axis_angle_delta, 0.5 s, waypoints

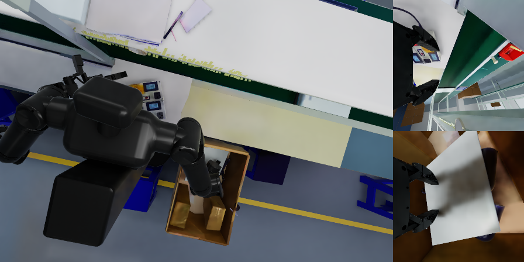R -238 -505 -92, -11 -29 -95, 94 -33 -1, 80. L 196 131 233, 50 -65 -57, 13 -59 79, 90. Camera 103 -179 1401, -8 -10 -99, 24 -97 8

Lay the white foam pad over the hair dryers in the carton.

right position: 0.5 2.2 0.0; rotation: 0.00 0.03 -1.00 2.0
left position: 0.0 -0.1 0.1; rotation: 0.75 -0.14 0.64 0.1; gripper: 9.0
